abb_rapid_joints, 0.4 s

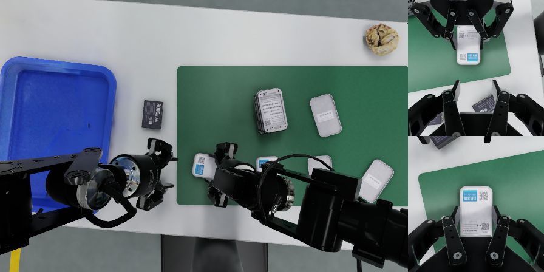R joints 51 4 -12 63 -125 32 3, 236 17 32, 5 34 -94, 99 -15 0, 59. L joints -65 23 24 -92 -45 23 14, 230 108 91, -5 -36 -93, -99 14 0, 57. Camera 307 31 695, 1 1 -100, 4 -100 -1
T_ROB_R: MoveAbsJ [50.5,3.5,-12.1,63.4,-125.1,31.6,3.0], vmax, fine, tool0;
T_ROB_R: g_MoveTo 58.7;
T_ROB_L: MoveAbsJ [-65.2,23.4,24.5,-91.8,-44.6,23.2,13.9], vmax, fine, tool0;
T_ROB_L: g_MoveTo 56.7;

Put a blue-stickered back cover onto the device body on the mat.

T_ROB_R: MoveAbsJ [51.4,3.5,-12.2,63.4,-125.1,31.6,3.9], vmax, fine, tool0;
T_ROB_R: g_MoveTo 37.8;
T_ROB_L: g_MoveTo 56.3;
